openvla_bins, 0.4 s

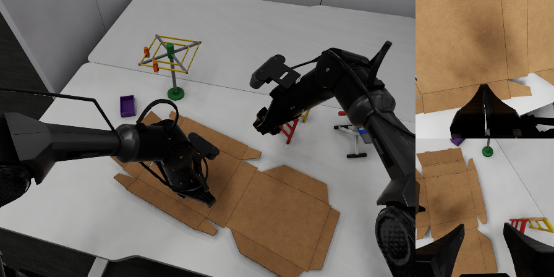R 133 -50 648, -32 24 92, 68 -62 40, 67. L -47 125 687, 6 53 85, 76 53 -38, 0. Camera 689, 0 -59 -81

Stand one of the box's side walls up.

107 136 170 122 120 114 169 128 128 128 128 128 128 0
